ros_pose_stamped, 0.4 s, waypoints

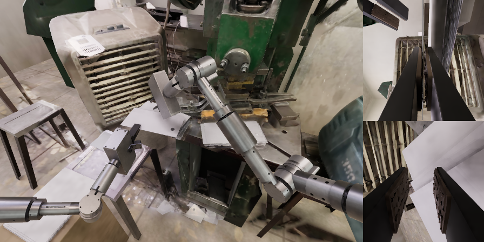R 655 103 124, 59 39 -71, -60 -38 -71, 22. L 566 170 76, 97 -25 3, 3 1 -100, 1. Base. Head 0 42. Camera 82 -2 544, 74 0 -67, -1 -100 0
right_pose: {position: {x: 0.6553, y: 0.1026, z: 0.1244}, orientation: {x: -0.812, y: 0.441, z: -0.179, w: 0.337}}
right_gripper: {position: 0.0225}
left_pose: {position: {x: 0.5659, y: 0.1701, z: 0.0764}, orientation: {x: -0.422, y: 0.555, z: -0.563, w: 0.445}}
left_gripper: {position: 0.0014}
base: {forward: 0.0000, left: 0.0000, turn_left: 0.000}
head: {pan: 0.000, tilt: 0.731}

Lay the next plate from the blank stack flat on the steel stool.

right_pose: {position: {x: 0.6601, y: 0.0990, z: 0.1292}, orientation: {x: -0.808, y: 0.448, z: -0.180, w: 0.338}}
right_gripper: {position: 0.0220}
left_pose: {position: {x: 0.4918, y: 0.2985, z: 0.0820}, orientation: {x: -0.415, y: 0.600, z: -0.560, w: 0.392}}
left_gripper: {position: 0.0000}
head: {pan: 0.000, tilt: 0.730}
